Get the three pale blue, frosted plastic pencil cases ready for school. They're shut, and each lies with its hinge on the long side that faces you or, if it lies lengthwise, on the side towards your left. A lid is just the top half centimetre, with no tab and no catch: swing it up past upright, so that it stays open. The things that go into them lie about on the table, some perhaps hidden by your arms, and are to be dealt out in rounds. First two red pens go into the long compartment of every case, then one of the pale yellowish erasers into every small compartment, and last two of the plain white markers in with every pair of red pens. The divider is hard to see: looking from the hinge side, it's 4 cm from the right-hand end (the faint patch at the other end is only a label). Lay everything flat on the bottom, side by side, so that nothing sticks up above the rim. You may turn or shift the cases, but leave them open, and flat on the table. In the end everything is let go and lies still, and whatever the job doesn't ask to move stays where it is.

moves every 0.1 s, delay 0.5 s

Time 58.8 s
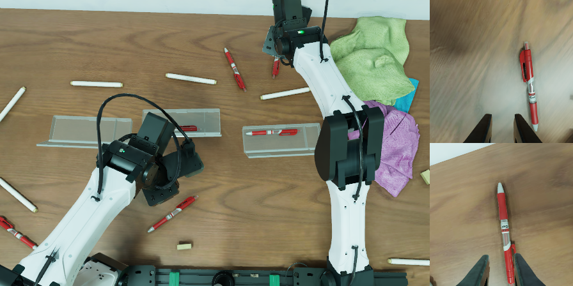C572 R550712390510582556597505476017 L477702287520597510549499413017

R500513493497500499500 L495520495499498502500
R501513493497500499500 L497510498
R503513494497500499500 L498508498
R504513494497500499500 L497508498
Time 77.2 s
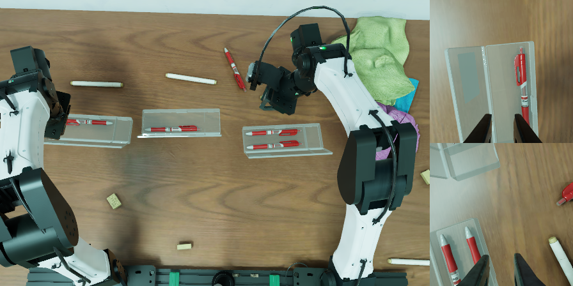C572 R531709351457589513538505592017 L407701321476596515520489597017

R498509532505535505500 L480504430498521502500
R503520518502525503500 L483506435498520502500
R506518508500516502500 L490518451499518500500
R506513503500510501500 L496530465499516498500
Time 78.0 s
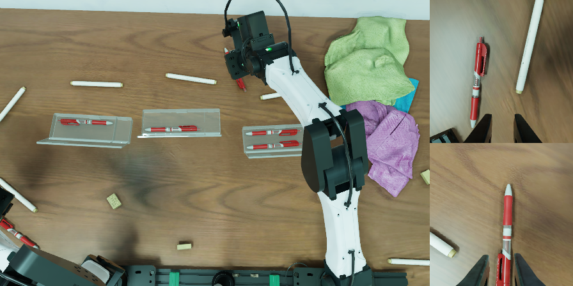C572 R519716380480583552593499537017 L384702271475596512547500588017

R500505495 L511513498502501496500
R500505495 L510512498502500496500
R500504495 L510512497502499496500
R500505495 L510511496501498496500
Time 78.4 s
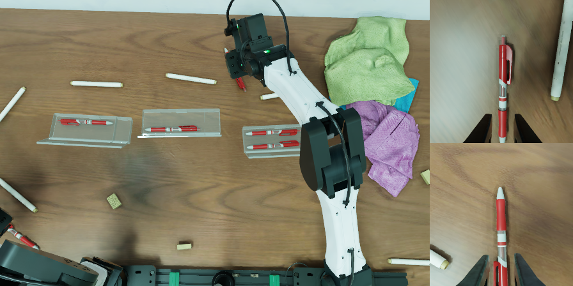C572 R520717381481582553594499534017 L382712267477596513555502583017

R500505495 L510509496501498496500
R500505495 L510508496501498496500
R500504496 L510508496501499497500
R500505495 L510508496501499497500
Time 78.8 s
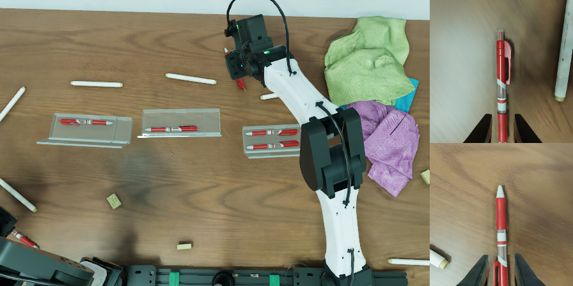C572 R520717381481583553594499534017 L382714267477596513556502583017

R500504496 L510508496501499497500
R501505496 L510507496501498497500
R500504496 L509507496501498497500
R500504496 L507504497502498497500
R500504496 L506503497502499498500
R501504496 L506503498
R500504496 L506503499
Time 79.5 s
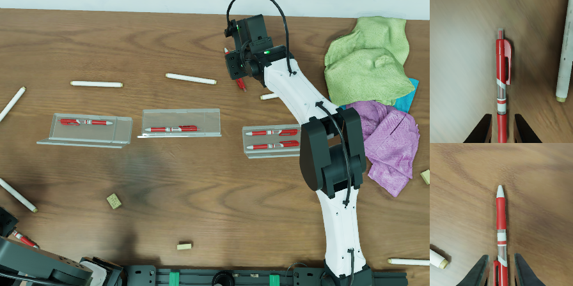C572 R520717381481583553594499534017 L383715267478597513556502583017

R500504496 L506503499
R500503496 L506503499
R500503497 L506503499
R500502497 L506503499
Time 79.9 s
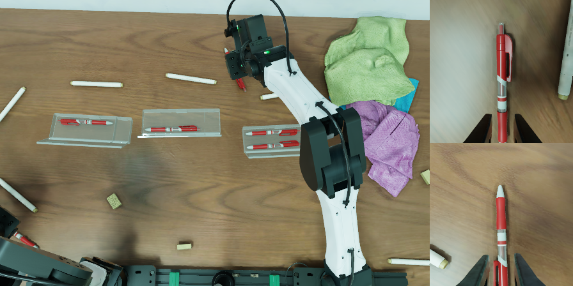C572 R520717380481583553594499534017 L383716267478597513556502583017

R500501497 L505502500
R500502497 L503500501
R500501497 L501499501
R500501498
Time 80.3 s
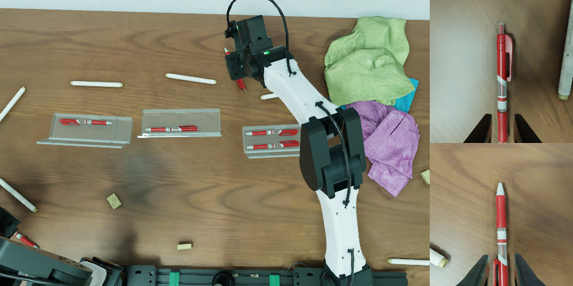C572 R520717380481583553594499534017 L384716266479597513556501583017

R500501498 L500498500
R500501498 L499498500
R500501498 L499497500
R500501498 L499497500
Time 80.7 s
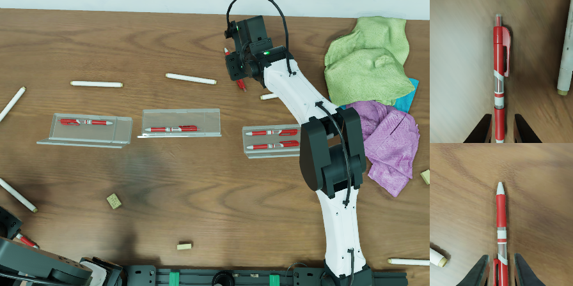C572 R520718380481583552594499534017 L385717266481597514556499583017

R500501498 L499498500
R500501498 L499498500
R502499504501500501515 L498502500500499501515
R503498511503500501515 L497506500500499501515
R502507514503498501507 L496516500500498500508
R499516515502495501500 L496525499499497499500
R497519515502495501500 L499531498498496497500
R498516517503495501500 L501531497498496496500
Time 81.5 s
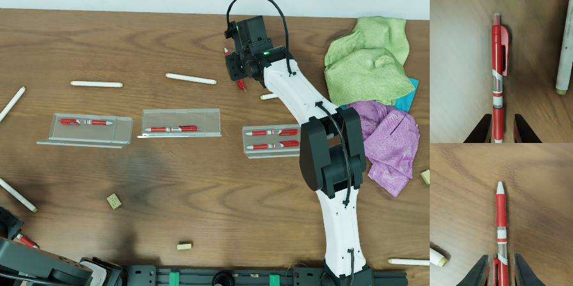C572 R520718380481583552594499534025 L385717267480597514556499583024

R499505517504496501500 L501523497498497497500
R500498516504497501500 L501517498498499498500
R499496510503498500500 L501510498
R498498504502499500500 L501507498
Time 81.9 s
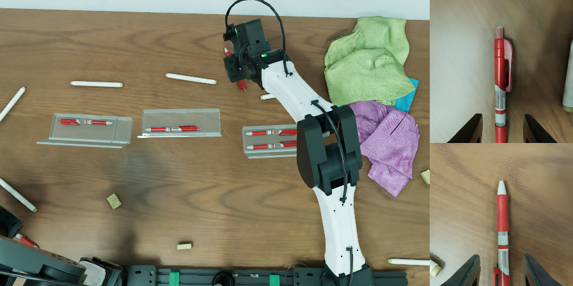C572 R519725381480583551593500536031 L382723267478596516555499584031

R499498503 L502505497
R500498504 L501505497
R502499503 L501505497
R502499503 L501505497
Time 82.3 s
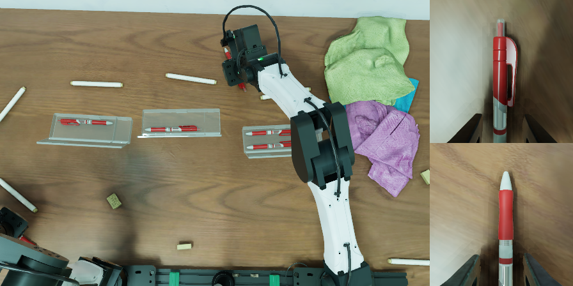C572 R518730382479584550592500538031 L382728268478596515554499584031

R502499503 L501505497
R502499503 L501505497
R502499503 L501503498
R502499503 L500501498
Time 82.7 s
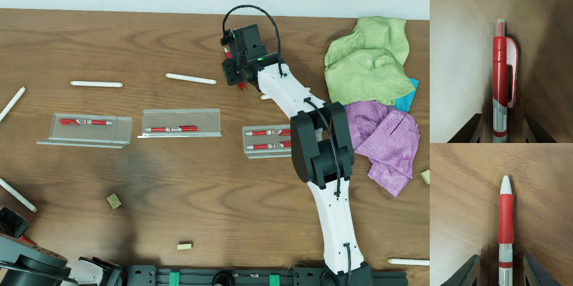C572 R518730383479583551592500538031 L382728268478596515554499584031

R502499503
R502499503
R502499503
R501499502
R500499502
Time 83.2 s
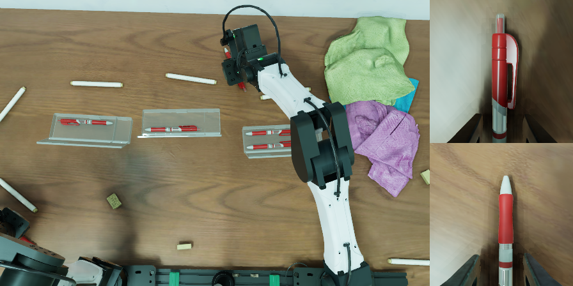C572 R518730383479583551592500538031 L383729267480597515554499584031

R500499502
R500498502
R500498502
R500498502
R500498502
R500498502
R500498502
R499498501
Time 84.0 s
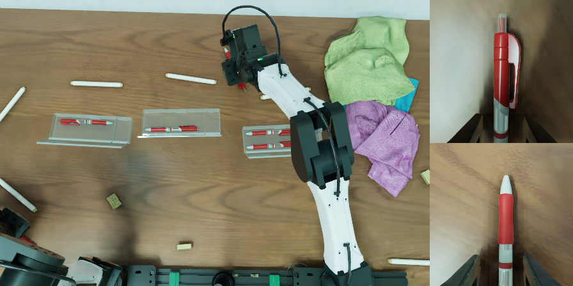C572 R518730383479583551592500538031 L382729267479597514554499584031

R499498501
R500498501
R500498501
R500498501
R500498501500500500469 L500500500500500500469
R500498501500500500469 L500500500500500500470
R499498501500500500490 L500500500500500500490
R499498501500500500490 L500500501500500500491
R499498501500500500490 L500500501500500500491
R498473506503500501490 L494486503501500502491
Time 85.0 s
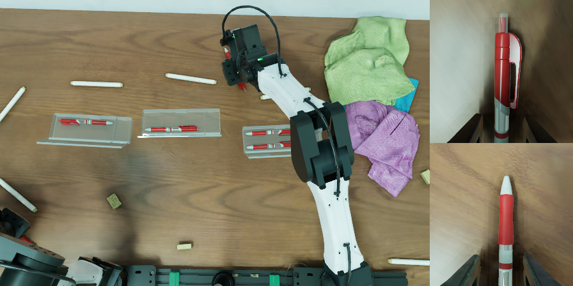C572 R518730383479583551592500539011 L382729267479597514554499584011

R496449511507500502490 L488472504502500505491
R490434504507495502490 L491452513502499506491
R485424495507490501490 L493436523503498507491
R472428476506478500490 L501424542503495507491
R456432462506467500490 L510422555503493506491
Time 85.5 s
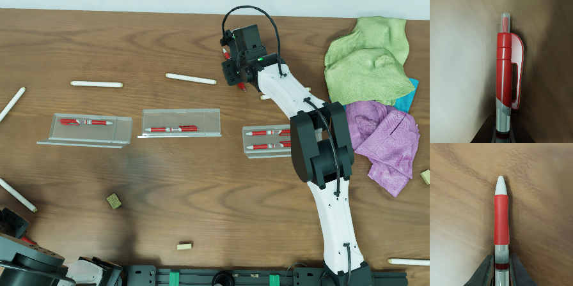C572 R518730383479583551592500539011 L383729267480597514553499585011

R438447445506454499490 L519439570502488505491
R430466431505446498490 L523456577501482504491
R428480425506441498490 L528475580500477504491
R431484424507440499490 L529488579500473504491
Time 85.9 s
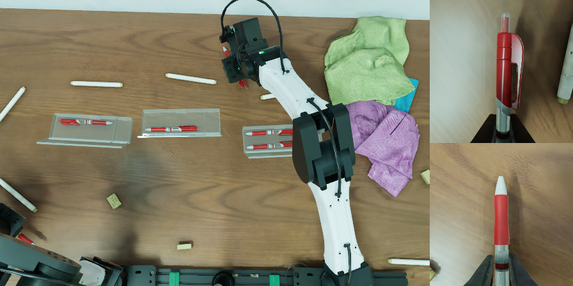C572 R518724382478585548590499543011 L386718269483598511553499585011

R439486434507445502490 L529492579502469507491
R445488445507451504490 L529492579504467509491
R463499460505464504490 L526498572506467510491
R476511473504475504490 L522504565507468511491
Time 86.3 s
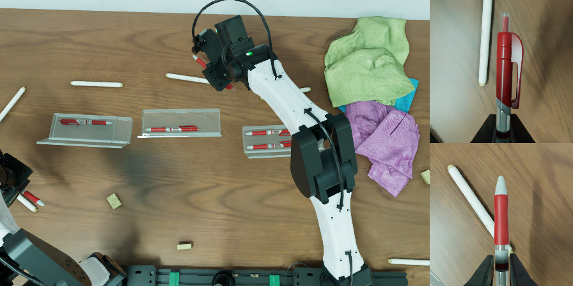C572 R499713367461584537564495577011 L396700292483598509551501586011

R488516483501485503490 L514520542506474509491
R496517487499492501490 L508533526504480507491
R499513489497495500490 L501537511503487505491
R500509490497497500490 L499539502500492504491
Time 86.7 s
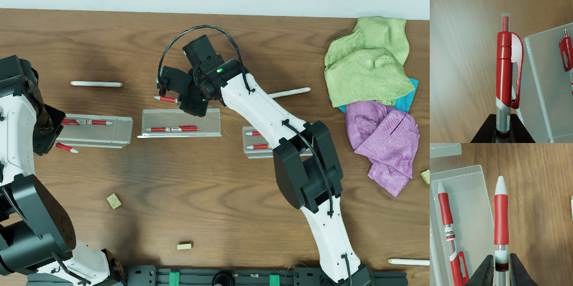C572 R478714347447584513511491599011 L411701322478597501528505596011

R500508492497499500490 L500528497499496503491
R501507493 L501518497
R501507493 L500509499
R501507492 L500506500
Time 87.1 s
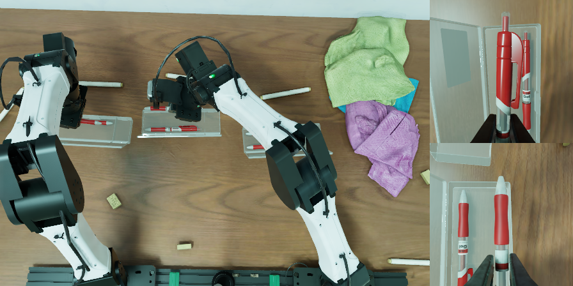C572 R475717345444582510501488599011 L415708333472596500509503600011

R501507492 L499506498499501501491
R501507492 L498507497498501500491
R501506492 L498507497
R501506492 L499506498
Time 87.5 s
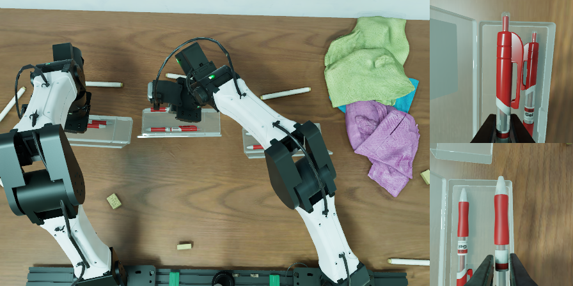C572 R475718345444582510500488599011 L415717333471596499503502600011

R501506492 L500505499
R501506492 L500504499
R501506492 L500504499
R500504493 L500504499
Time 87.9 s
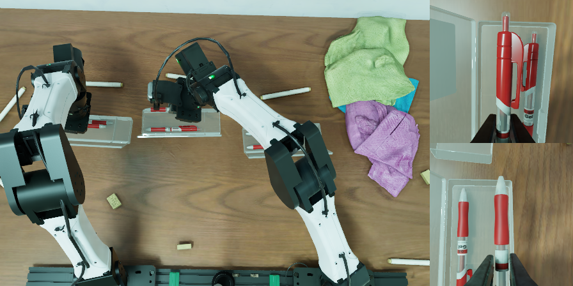C572 R475718345444583510500488599011 L415718333471596498503503600011

R499501495 L500504499
R499500497 L500503499
R499499498 L500502499
R499498499
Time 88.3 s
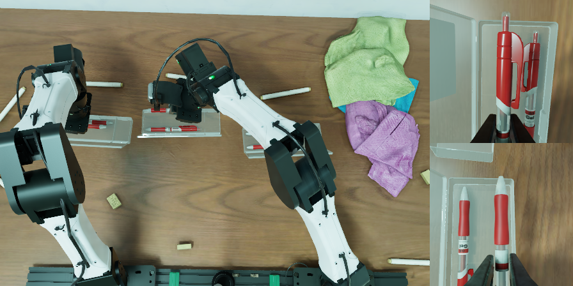C572 R476719344445583509500489599011 L415718333471596498503503600011

R499497500
R499497500
R499497500
R499497500
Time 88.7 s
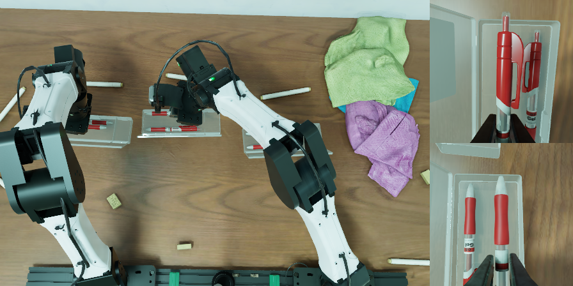C572 R476720343445583507499491600011 L415719333471596498503503600011

R499497500
R499497500
R499497500
R499497500
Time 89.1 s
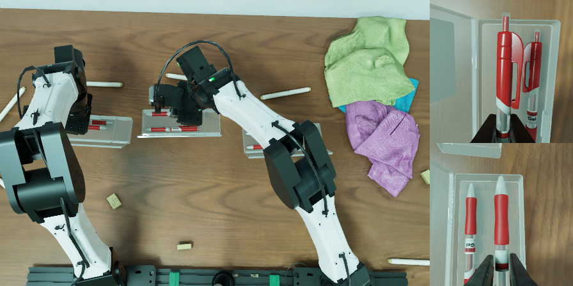C572 R476720343445583507499491600011 L415719333471596498504504600011

R499497500
R499497500
R499497501
R500497501
R500497501
R500497501
R500497501
R498499501 L505503501500501500490
R496501501501499501490 L509505501499503499490
R495506501 L508509500497502499490
R494511501502498501490 L509512501497503498490
R499517504 L504514498496501498490
R505524507499500500490 L500514495496500497490
R507526507 L499512495496500497490
R506524505 L501511496496500497490
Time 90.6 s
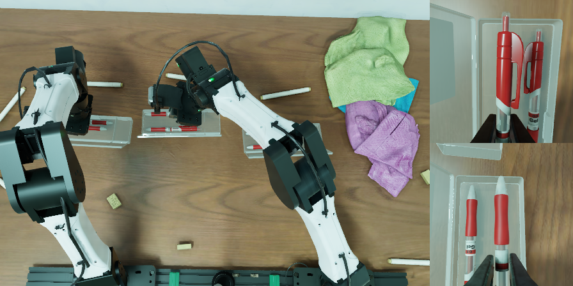C572 R475720343444583508499490599011 L415720332471596497505504600011

R504519503499499499490 L501508497498500498490
R502516501 L499505500
R502513501 L499502500
R503510500
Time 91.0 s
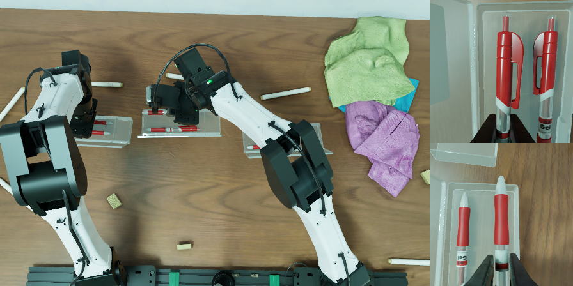C572 R473723344442581509498488599011 L416725331472596492506510599011

R504510500
R504510501
R504510501
R504510501
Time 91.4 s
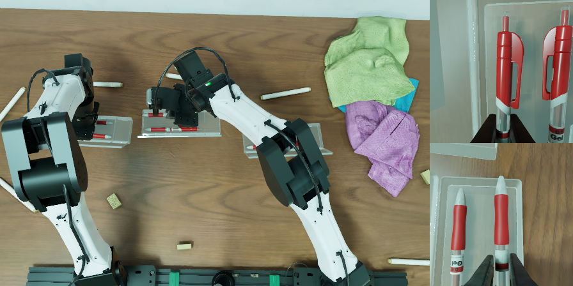C572 R473726345442581509498488599011 L417727330472596490507512599011

R504509501
R504509501
R504510501
R504509501
R504509501
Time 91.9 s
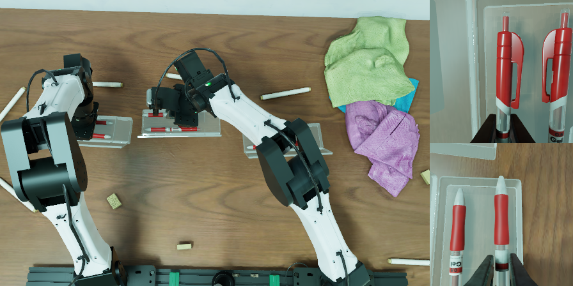C572 R473726345442581509498488599011 L416728330472596490507512599011

R504509501
R504509501
R504510501
R503509500
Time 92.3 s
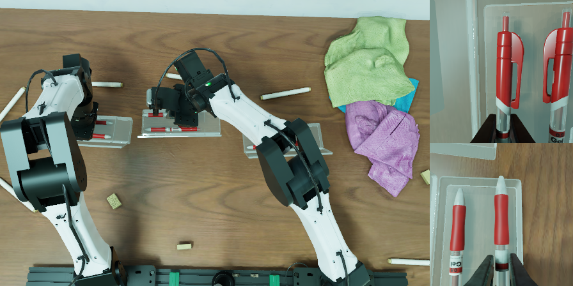C572 R473726345442581509498488599011 L416728330473596490507512599011

R503507500
R503507500
R503507500
R503507500
R503507500
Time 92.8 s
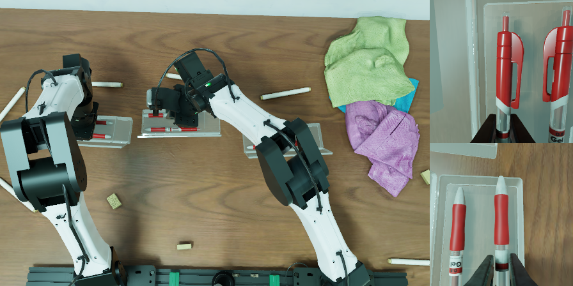C572 R473726344442581508498488599011 L416728330474596490507512599011

R503507500
R503506500
R503506500
R503506500
R503506500
R508509502499501497490
R513513503498502497490
R512513503498502497490
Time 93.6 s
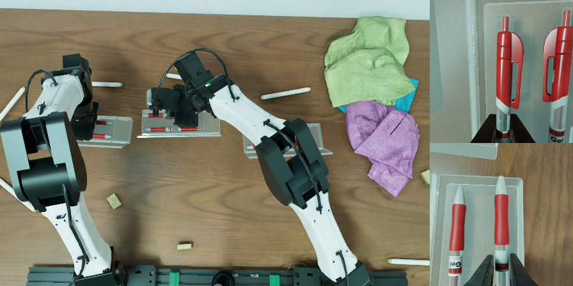C572 R472727345441581508497488599011 L416728330474596490507512599011

R511511502498502497490
R501499501501501499490
R496495499502500499490
R497496499
R498496501
R499496502
R499496502
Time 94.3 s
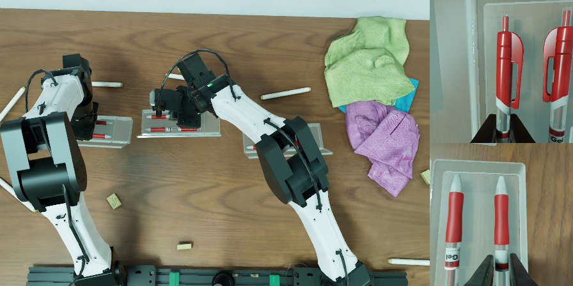C572 R474729345442581507497490599011 L416728330474596490507512599011

R499496502
R499496502
R499496502
R499496502
R499496502
R499495501
R499495502
R499495501
R499495501
R499495501
R499495501
R499495501
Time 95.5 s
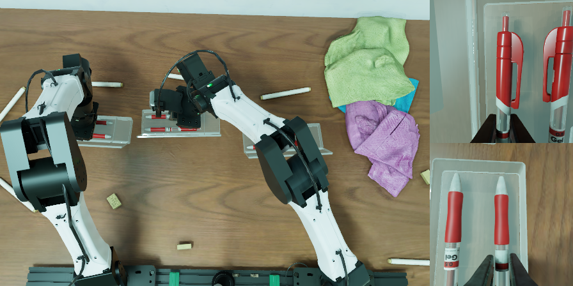C572 R474729345443582507498489599011 L416728330474596490507512599011

R499495501
R499496501
R499495501
R499495501
R499495501
R498495501
R498495501
R499495501
R499495501
R499495501501500501514 L500500500500499500514
R499495501501500501506 L500500500500499500506
R496473505503500502500 L499483506503499501500
R493451509506500504500 L498466511506500501500
R494432507505501505500 L498447511506501501500
R493415505505502506500 L498431512508503501500
R495401491496508506500 L503423507509513498500
R496397478488515505500 L508424500508522495500
R499413456475526500500 L515445485503538490500
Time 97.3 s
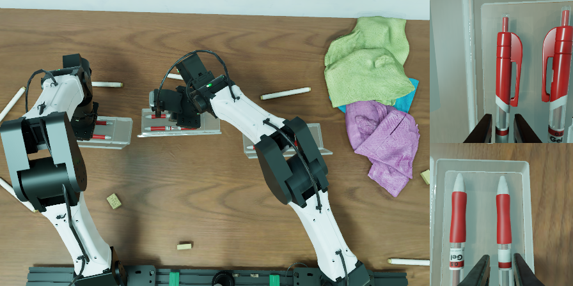C572 R475729344445583507498490599016 L417727329474596488507514599017

R501431441466534496500 L520465476501551487500
R505459428459542489500 L525483465499562486500
R508478424457547482500 L528492463499568486500
R511486421459550476500 L529493465501572487500
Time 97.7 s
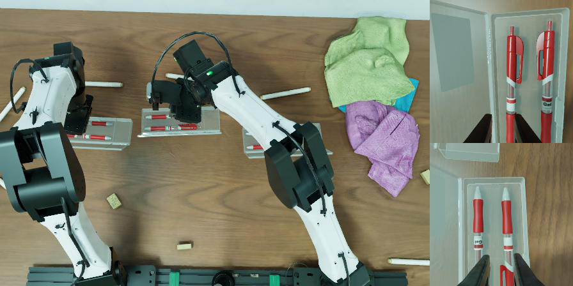C572 R476710340448586503503499600016 L417710327475596490515514598017

R514490420461551470500 L529492466504574488500
R513489421468550465500 L529492467507575489500
R513488423473550461500 L529492467509576490500
R512501432481545459500 L530493467511577491500
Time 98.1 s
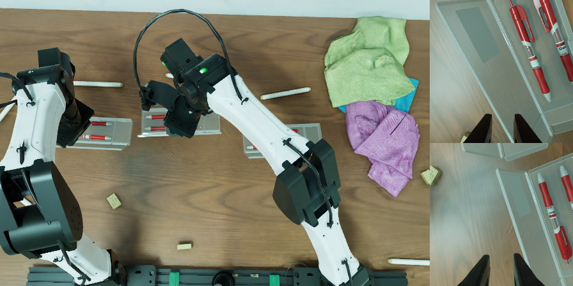C572 R478698320459590487532528590016 L421703318483599497556512582017

R512514440487540458500 L531493466513578491500
R509526459493531468500 L530495469515575492500
R507536474496523476500 L529496471517572493500
R505541489498516486500 L525505479516560494500
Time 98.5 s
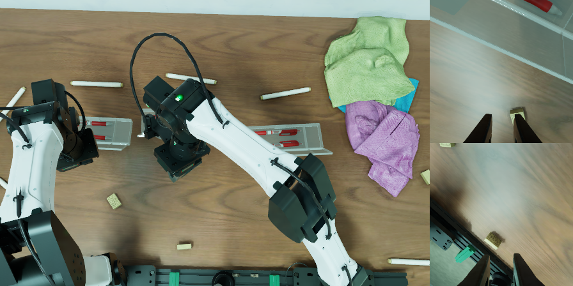C572 R483698288486591460583533546016 L429704302498600505598501518017

R504542497499510491500 L521513487515549495500
R505531499498507494500 L516524495510532495500
R505520499498505495500 L512530499506519495500
R503511500499504497500 L510521501504510495500
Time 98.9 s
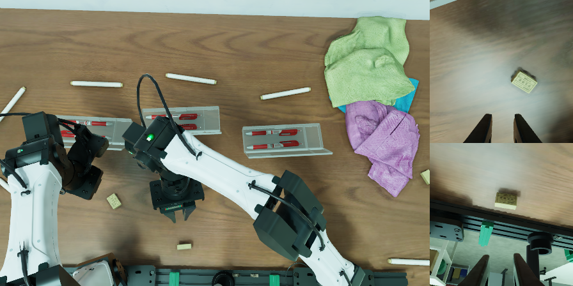C572 R485704270504587452598505517016 L435704290511599511586496450017

R502509501499503498500 L510512500502505495500
R502509499498502498500 L508503503503503496500
R502508499498502499500 L507501504503502496500
R502508499498502499500 L506501503503501496500
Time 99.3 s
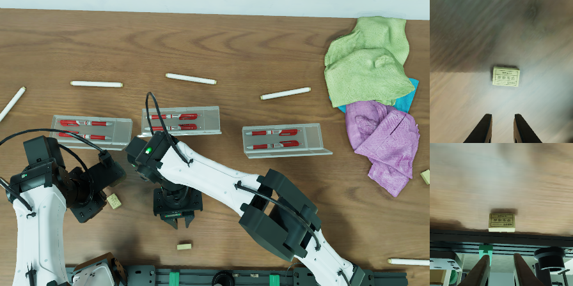C572 R486714269506587451599499510016 L438712286518597514562500421017

R502507499498502499500 L505500502502500497500
R502505499 L505499502502500497500
R502505499 L506498503503500497500
R502505499 L506498503503500497500
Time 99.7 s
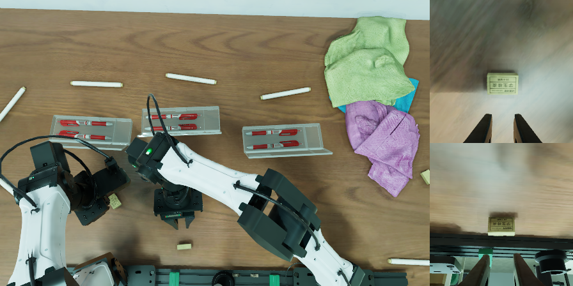C572 R486715270506587451600499510016 L438716285519597512559498419017

R501504500 L505498503503500497500
R501504500 L505497503503500497500
R501503500 L505497504503500497500
R501504500 L505497503503500497500
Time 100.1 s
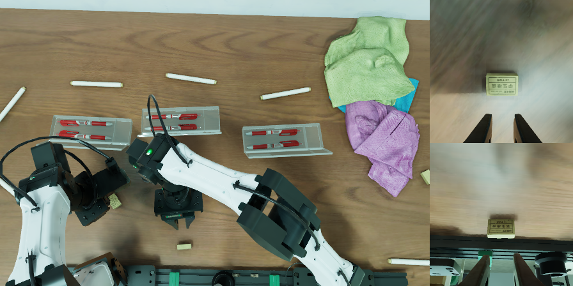C572 R486716269506587451600499510016 L438717285519597512559498419017

R501504500 L505497503503500497500
R501503500 L505497503503500497500
R501503500 L505497504503500497500
R501504500 L506497504503500497500
R501504500 L505497504503500497500
R501503500 L505497503502500498500
R501503500 L505497503502500498500
R501504500 L505497503502500498500
R501504500 L505497503502501498500
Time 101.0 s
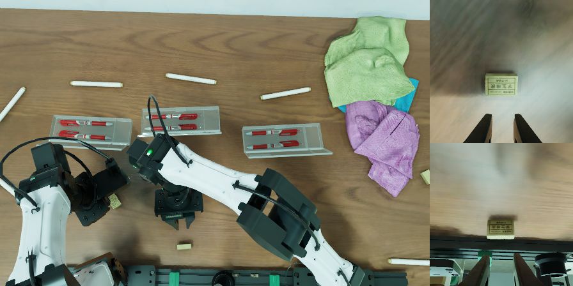C572 R486716269506587451600499510016 L438717285519597512559498419017

R501503500 L505497503502500498500
R501503500 L504497503502500498500
R501503500 L504497503502500498500
R501503500 L503497503502500498500
R501504500 L503497503502500498500
R501503500 L504497503502500498500
R501503500 L504497503
R501503500 L504497503
R501503500 L504497503
R499502496499501500537 L506501504502501498537
R498501493500501502537 L508506505502501498537
R498509483500500501518 L509515505501500498518
R499514474499499501500 L511523503
R500520473498500499500 L511526502499499497500
R502523475497501498500 L511525501499499497500
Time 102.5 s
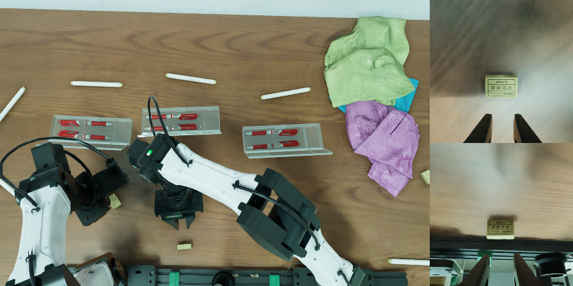C572 R486716269506587451600499510026 L439717285520597512559498419026

R501516484497502499500 L509518500499499497500
R501512489497503499500 L508512499498499497500
R500507494497502500500 L505505500
R501504495 L503502501
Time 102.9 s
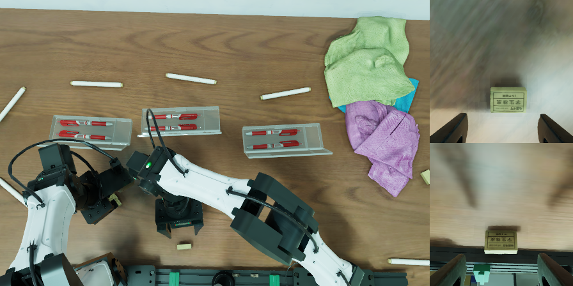C572 R486723264508587452599498513053 L440723287519597515558501419053

R501503495 L503500501
R500503496 L503499502
R500502496 L504499502
R500502496 L504499502
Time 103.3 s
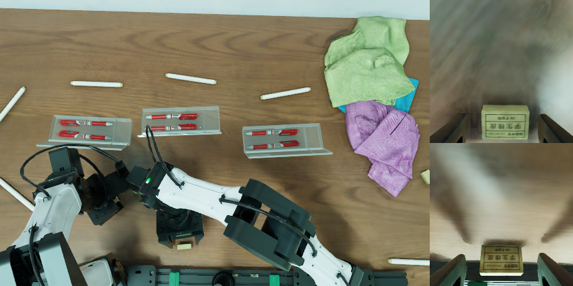C572 R486728260508587452599498513053 L441729287520597513559499419053

R500502496 L503499502
R500502496 L503499502
R500502496 L503499502
R500502497 L504499502
